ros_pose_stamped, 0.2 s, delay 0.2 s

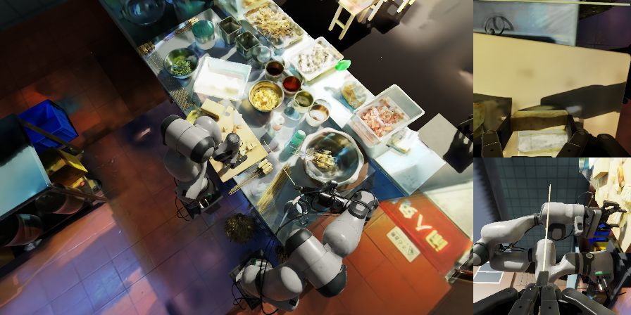R 393 -47 343, -50 86 0, -1 0 -100, 2. L 250 349 36, -10 0 -100, -99 -4 10, 70. Camera 35 -19 1440, 18 24 -95, 80 -59 0
right_pose: {position: {x: 0.3925, y: -0.0470, z: 0.3430}, orientation: {x: -0.683, y: -0.182, z: 0.187, w: 0.682}}
right_gripper: {position: 0.0022}
left_pose: {position: {x: 0.2505, y: 0.3490, z: 0.0356}, orientation: {x: 0.719, y: -0.693, z: -0.035, w: 0.035}}
left_gripper: {position: 0.0697}

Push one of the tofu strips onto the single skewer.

right_pose: {position: {x: 0.3924, y: -0.0470, z: 0.3431}, orientation: {x: -0.683, y: -0.182, z: 0.187, w: 0.682}}
right_gripper: {position: 0.0000}
left_pose: {position: {x: 0.2515, y: 0.3454, z: 0.0362}, orientation: {x: 0.722, y: -0.691, z: -0.031, w: 0.035}}
